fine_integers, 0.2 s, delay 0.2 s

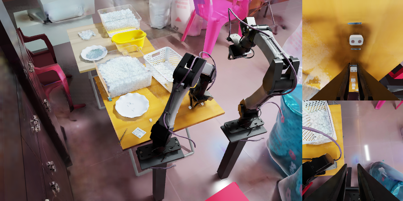R 274 -268 259, 48 2 -87, 3 -100 -1, 23. L 223 -53 14, -2 23 -97, -100 -7 0, 15. Camera -559 448 991, 66 -21 -72, -31 -95 -1
27448,-26785,25905,-30267,-433,-7829,2292,22277,-5316,1435,-21770,20247,2593,1522

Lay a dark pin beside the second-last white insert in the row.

27448,-26784,25904,-30259,-443,-7818,2312,22713,-5818,2366,-21880,20360,2208,2052
